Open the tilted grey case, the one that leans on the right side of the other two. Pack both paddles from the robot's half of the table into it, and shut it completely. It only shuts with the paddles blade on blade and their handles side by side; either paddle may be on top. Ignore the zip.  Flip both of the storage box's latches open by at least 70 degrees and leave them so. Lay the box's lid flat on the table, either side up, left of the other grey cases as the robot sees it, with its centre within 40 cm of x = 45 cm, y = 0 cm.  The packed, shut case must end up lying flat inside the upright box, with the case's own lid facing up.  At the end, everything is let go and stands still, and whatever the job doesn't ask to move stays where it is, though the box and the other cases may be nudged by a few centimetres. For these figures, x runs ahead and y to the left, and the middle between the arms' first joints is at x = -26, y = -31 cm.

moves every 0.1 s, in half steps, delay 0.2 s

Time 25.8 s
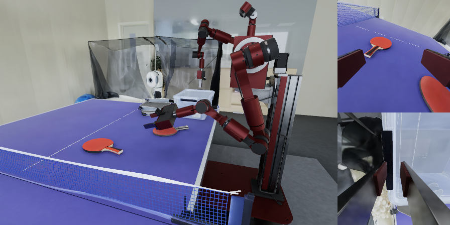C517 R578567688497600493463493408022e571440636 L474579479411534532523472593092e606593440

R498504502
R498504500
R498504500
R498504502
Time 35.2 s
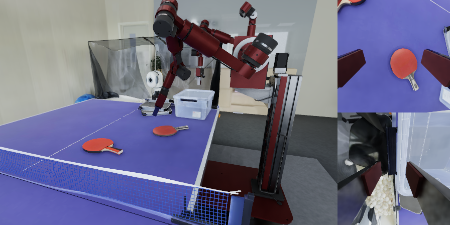C517 R576562697497600493463492408041e571439641 L484576514464589527511475596092e501459435

L583534553495502487500e502506591
L576532544497502488500e505508579
L567528535497502490500e507508567
L557522526497502492500e508508557
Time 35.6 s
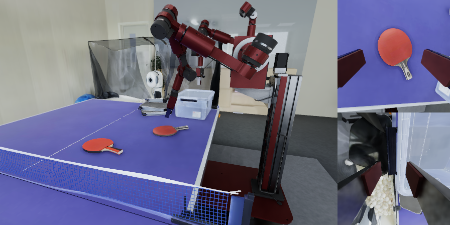C517 R576562697497600493463492408041e571439641 L502583527473593525510477597092e501459455

L546518521497500494500e507508545
L532512516e504506533
L521508508e504504519
L508504503e501500506
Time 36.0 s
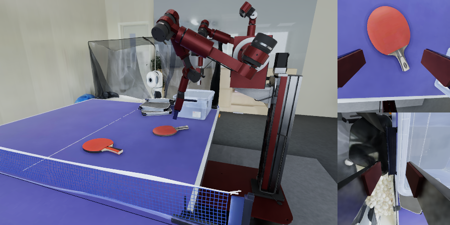C517 R576562697497600493463492408041e571439641 L513587532478595523509478597092e502461466

hold
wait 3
L500502504e498504502
L498508516500498502500e495520510
L495518530499496506500e490546521
